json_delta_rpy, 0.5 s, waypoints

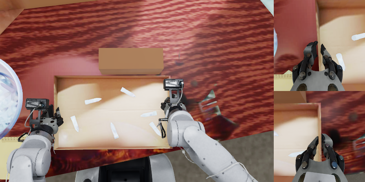R 357 -181 19, 50 -1 -87, 0 -100 1, 8. L 318 277 21, 64 -1 -77, -2 -100 0, 9. Camera 294 -3 850, 12 -5 -99, -1 -100 5

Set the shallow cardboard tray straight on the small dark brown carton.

{"right": {"position": {"x": -1.9, "y": 3.7, "z": 9.5}, "rotation": {"roll": 0.4, "pitch": -2.4, "yaw": -0.1}, "grip": 0.00}, "left": {"position": {"x": -2.4, "y": -2.0, "z": 7.3}, "rotation": {"roll": -0.4, "pitch": -2.6, "yaw": 0.0}, "grip": 0.00}}
